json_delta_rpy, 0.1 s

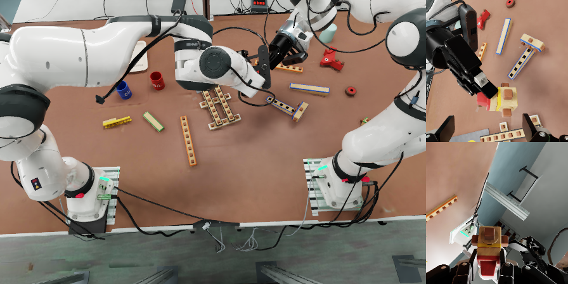R 309 -182 307, -73 64 -25, -54 -30 78, 31. L 283 -145 340, 48 -40 -78, -87 -9 -49, 88. Camera -257 11 1030, 39 -1 -92, -5 -100 -1

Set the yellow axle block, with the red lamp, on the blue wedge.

{"right": {"position": {"x": 0.2, "y": 0.2, "z": 0.3}, "rotation": {"roll": 0.1, "pitch": 0.2, "yaw": -0.2}, "grip": 0.00}, "left": {"position": {"x": -0.4, "y": -0.7, "z": 2.0}, "rotation": {"roll": 0.2, "pitch": -0.6, "yaw": -0.9}}}
